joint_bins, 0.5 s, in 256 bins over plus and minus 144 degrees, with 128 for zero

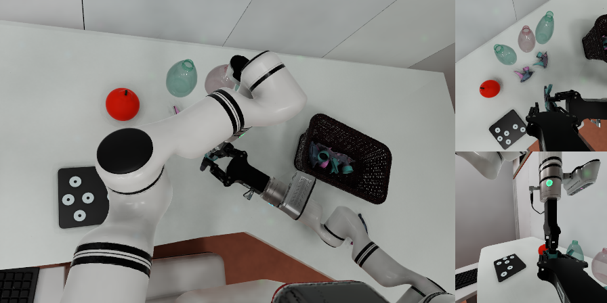R joints -1 103 51 72 157 -38 39, 334 -27 162, 57 81 -14, 82 -58 0, 31. L joints -89 -112 -65 -48 -63 93 157, 350 -8 174, 0 -1 -100, -57 -82 1, 33. Camera 158 207 861, 24 -35 -91, -10 -94 34

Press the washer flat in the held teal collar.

128 128 128 128 128 128 128 0 127 129 130 128 126 127 128 133
